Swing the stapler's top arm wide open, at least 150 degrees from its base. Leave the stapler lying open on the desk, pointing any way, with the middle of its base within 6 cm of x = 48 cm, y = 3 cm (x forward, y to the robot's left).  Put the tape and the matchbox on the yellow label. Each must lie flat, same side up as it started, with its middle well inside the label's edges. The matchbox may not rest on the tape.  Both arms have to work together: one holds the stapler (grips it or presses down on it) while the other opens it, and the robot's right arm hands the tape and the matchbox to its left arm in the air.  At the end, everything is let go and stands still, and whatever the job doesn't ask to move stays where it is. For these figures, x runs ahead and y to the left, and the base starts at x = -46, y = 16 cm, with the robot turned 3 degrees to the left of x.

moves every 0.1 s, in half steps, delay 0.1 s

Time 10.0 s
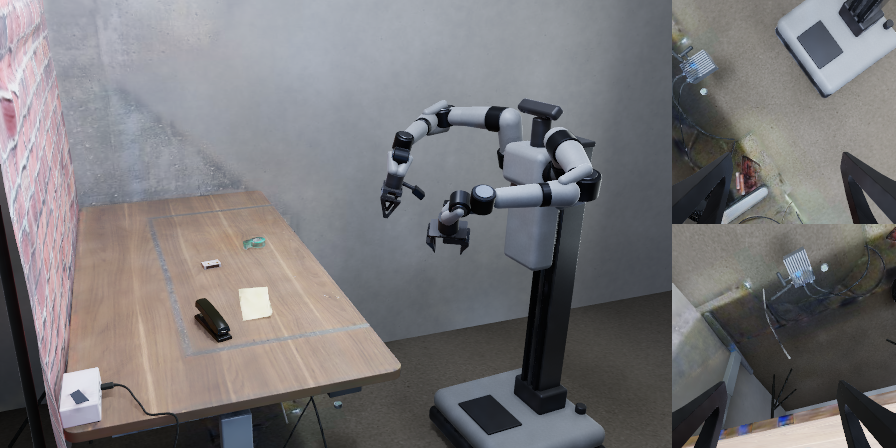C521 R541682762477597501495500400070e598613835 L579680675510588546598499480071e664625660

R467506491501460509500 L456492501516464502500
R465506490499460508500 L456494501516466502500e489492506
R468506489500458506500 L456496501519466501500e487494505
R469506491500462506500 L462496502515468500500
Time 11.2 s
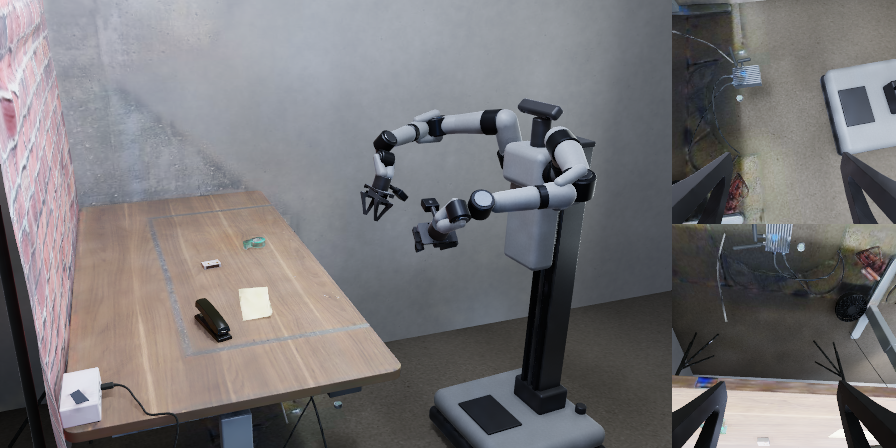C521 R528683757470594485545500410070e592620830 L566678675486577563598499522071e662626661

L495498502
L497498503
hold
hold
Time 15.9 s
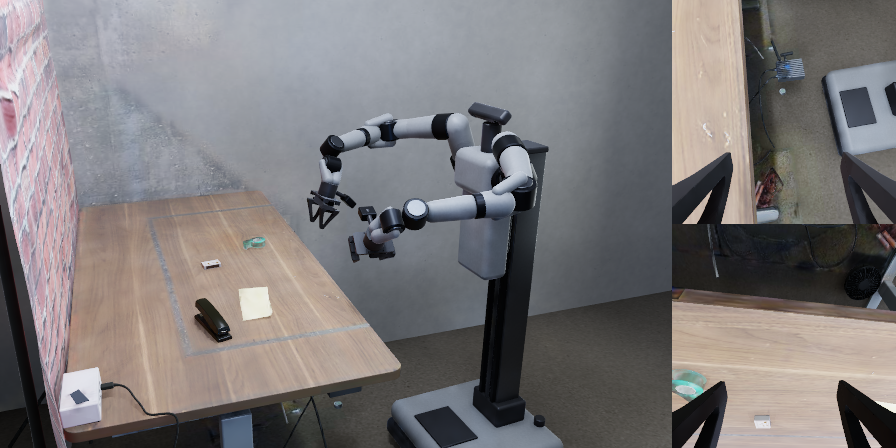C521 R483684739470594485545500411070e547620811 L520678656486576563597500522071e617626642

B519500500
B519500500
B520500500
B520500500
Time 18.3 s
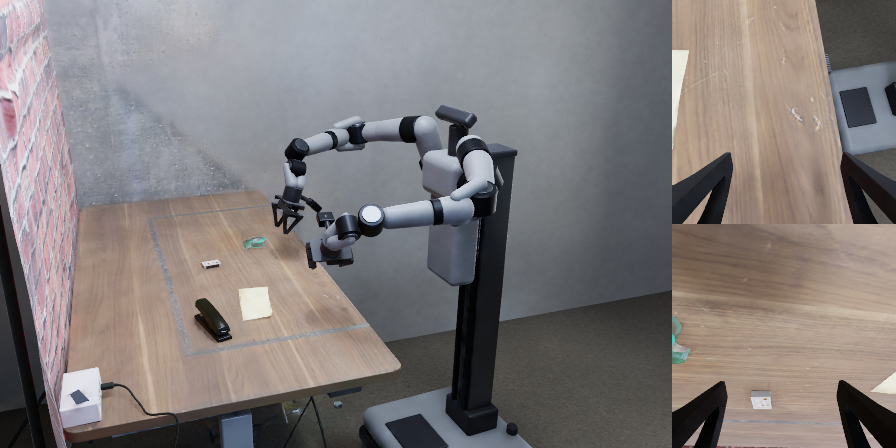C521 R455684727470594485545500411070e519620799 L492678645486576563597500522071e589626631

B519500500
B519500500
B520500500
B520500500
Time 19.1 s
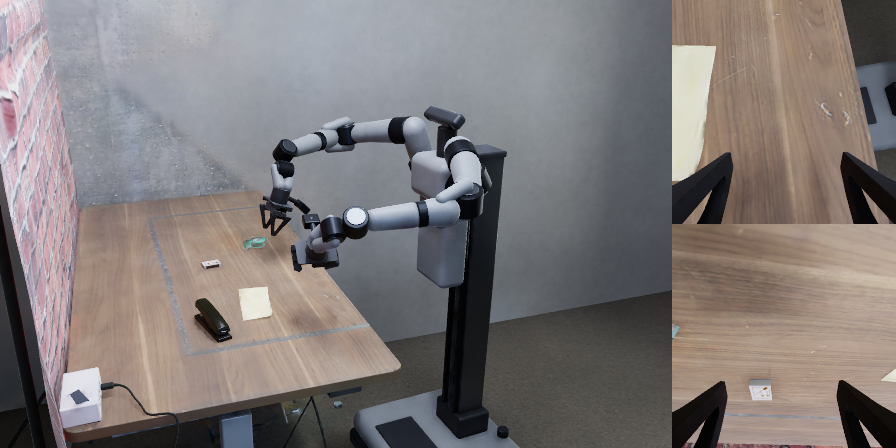C521 R446684723470594485545500411070e509620795 L483678641486576563597500522071e579626627

B519500500
B519500500
B520500500
B520500500
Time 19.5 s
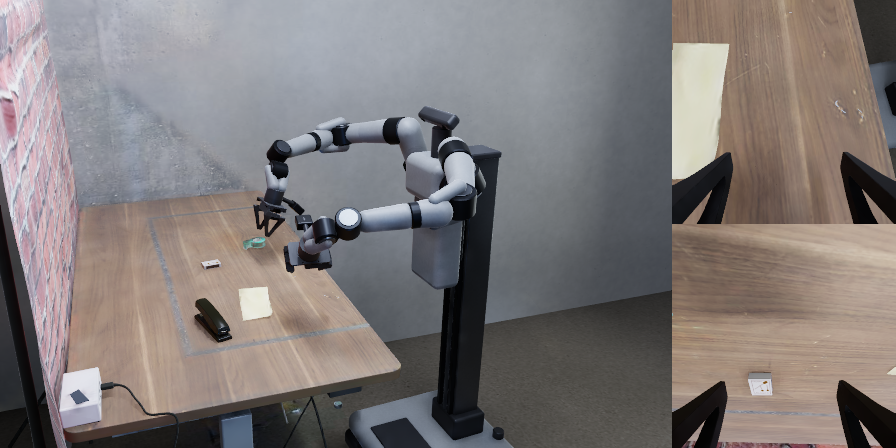C521 R442684721470594485545500411070e505620793 L479678639486576563597500522071e575626625

B520500500
B520500500
B519500500
B519500500
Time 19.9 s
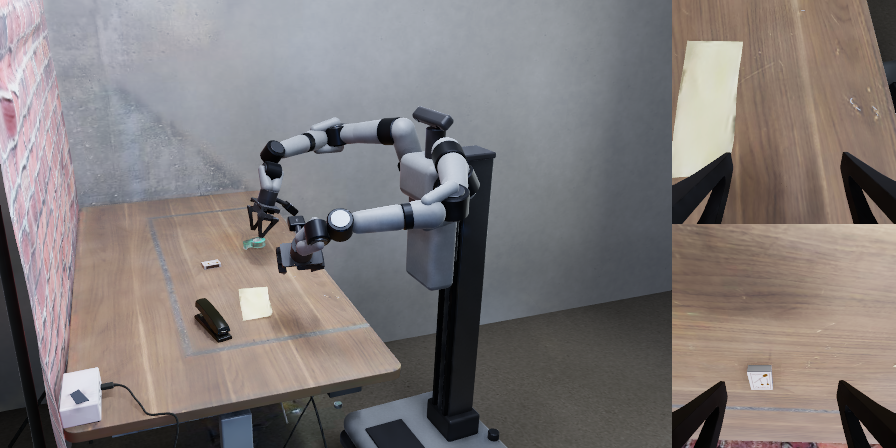C521 R437684720470594485545500411070e501620792 L474678637486576563597500522071e571626623

B519500500
B519500500
B520500500
B520500500
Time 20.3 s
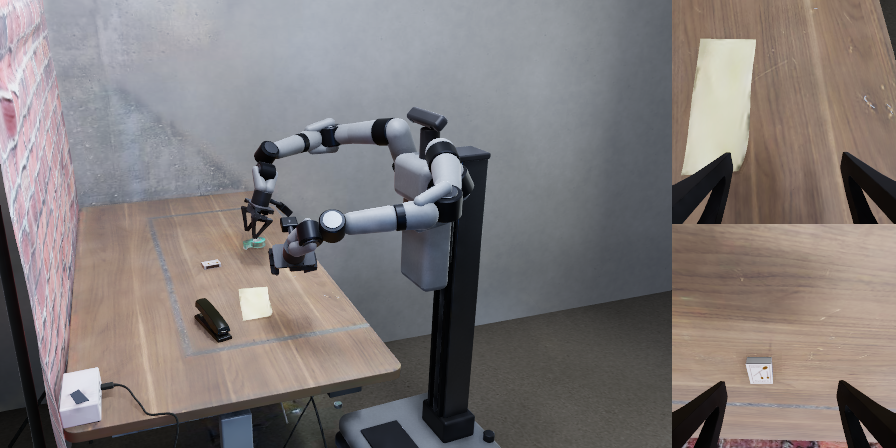C521 R432684718470594485545500411070e496620790 L469678635486576563597500522071e565626621

B520500500
B520500500
B519500500
B519500500
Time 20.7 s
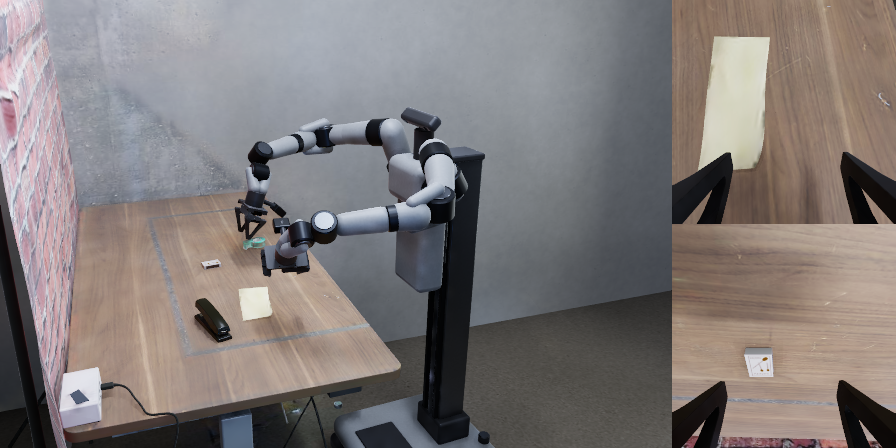C521 R428684716470594485545500411070e491620788 L465678633486576563597500522071e561626619

B519500500
B519500500
B520500500
B520500500
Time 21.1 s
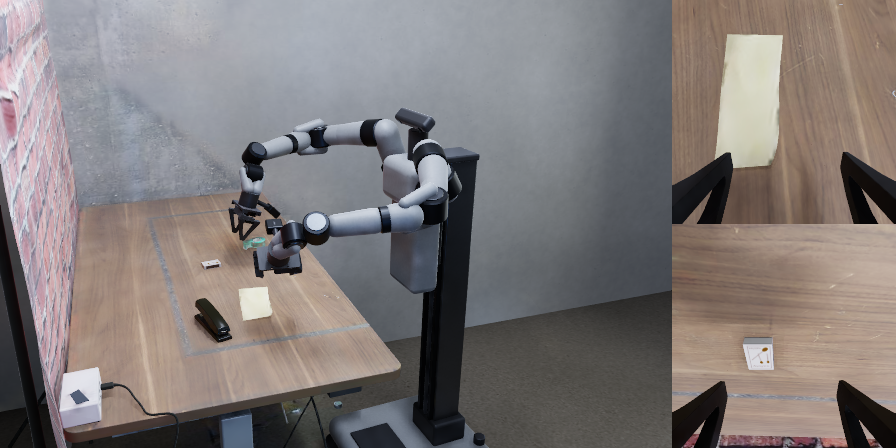C521 R423684714470594485545500411070e486620786 L460678631486576563597500522071e556626617

B520500500
B520500500
B519500500
B519500500
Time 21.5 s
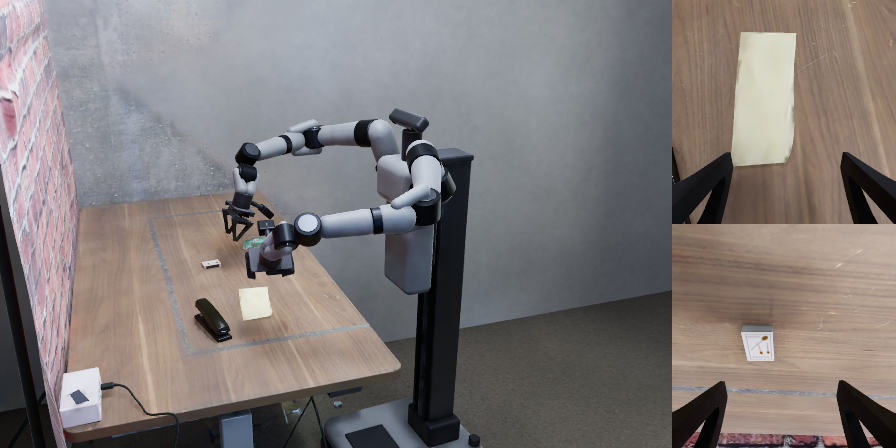C521 R418684712470594485545500411070e481620784 L455678629486576563597500522071e551626615

B519500500
B520500500
B515500500
B510500500
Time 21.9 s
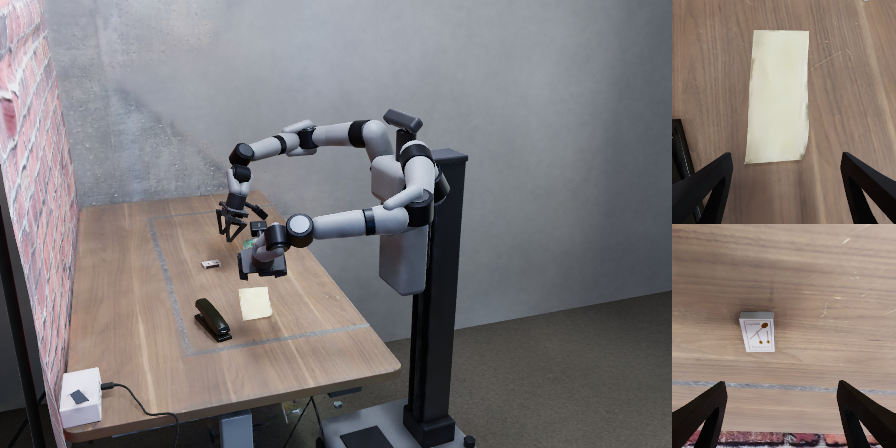C521 R414684710470594485545500411070e477620782 L451678627486576563597500522071e547626613

B505500500
hold
hold
hold
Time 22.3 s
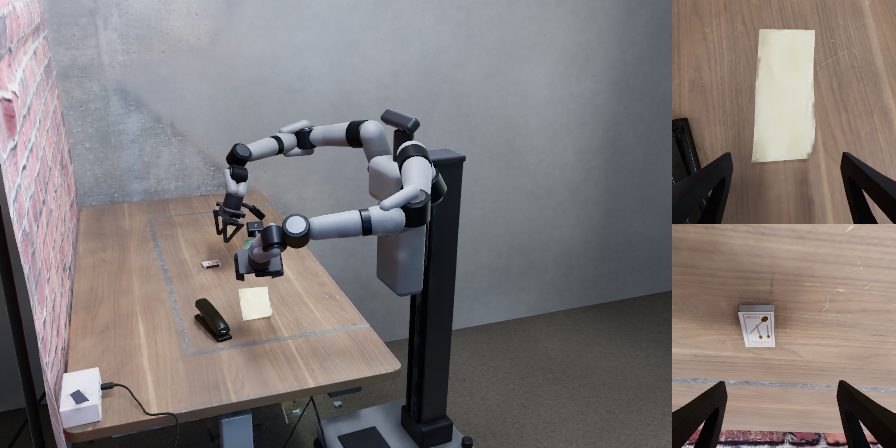C521 R412684709470594485545500411070e475621781 L449678627486576563597500522071e545626613

R495516507
R489532511
R481568520
R473592523501502498500
R476592516
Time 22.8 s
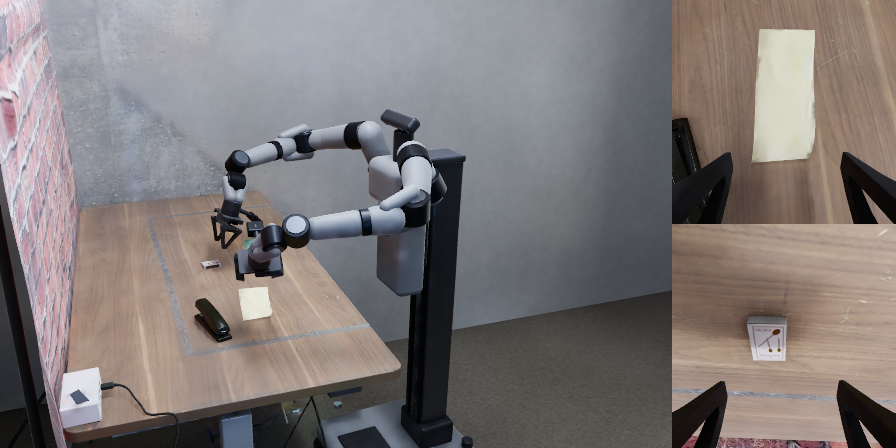C521 R409692712469594486545501411070e474625781 L449678627486576563597500522071e545626613

R481576503
R487542490
R489524491
R493508491
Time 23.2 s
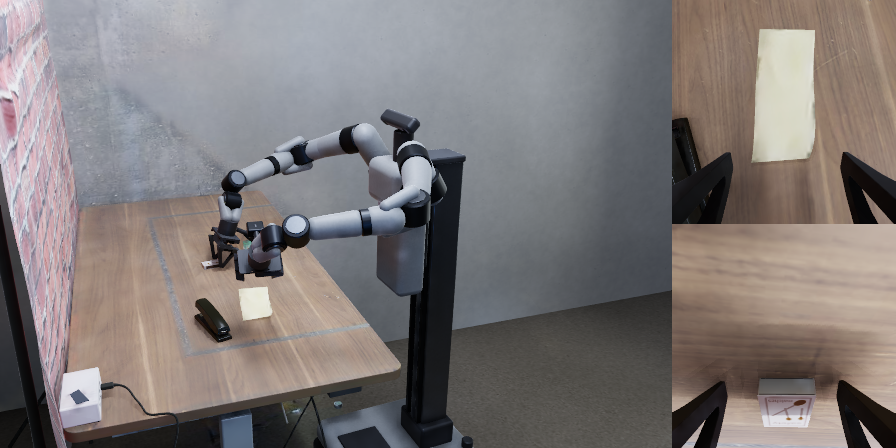C521 R406707714471595487545501410070e472633779 L449678627486576563597500522071e545626613

R493500495
R496500498
R496498498
R497498497
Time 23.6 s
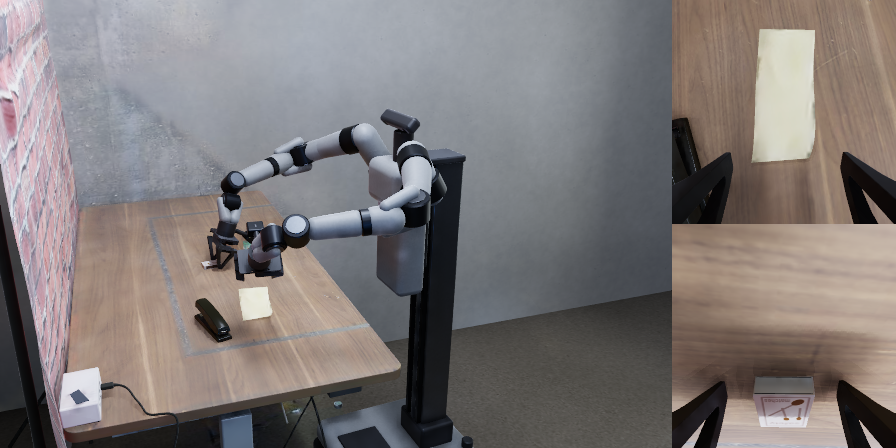C521 R405707713470595486545501411070e472634778 L449678627486576563597500522071e545626613

R497496497
R497496497
R496496498
hold
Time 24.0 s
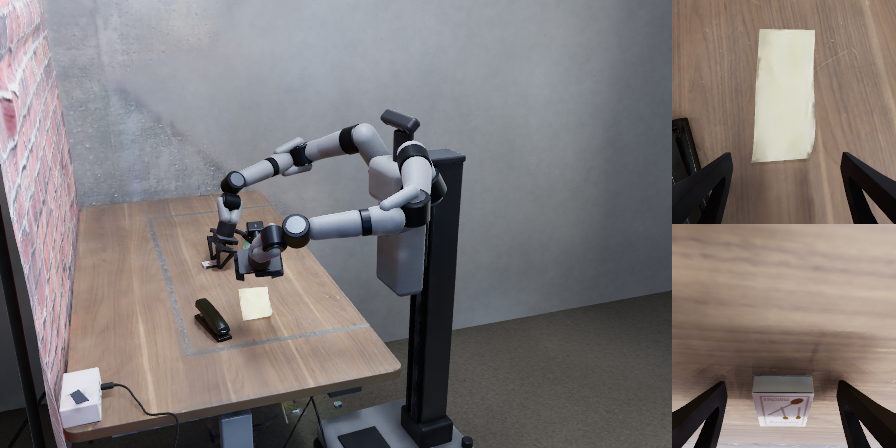C521 R405707713470594486545501410070e472634778 L449678627486576563597500522071e545626613

hold
hold
hold
R498498499500502500460
R499498497500502500460
